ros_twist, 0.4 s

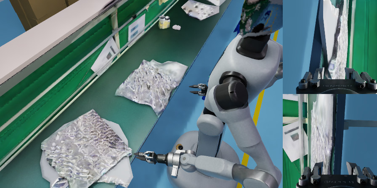R 210 -218 38, 94 10 -32, -32 -3 -95, 49. L 293 418 38, 93 31 -22, 20 10 98, 45. Camera 47 786 1119, 32 -55 -77, -86 -50 0

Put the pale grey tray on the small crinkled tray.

right_twist: {linear: {x: -0.088, y: -0.007, z: 0.004}, angular: {x: 0.00, y: 0.01, z: 0.00}}
right_gripper: {position: 0.050}
left_twist: {linear: {x: -0.053, y: 0.093, z: -0.026}, angular: {x: 0.07, y: -0.20, z: -0.27}}
left_gripper: {position: 0.046}
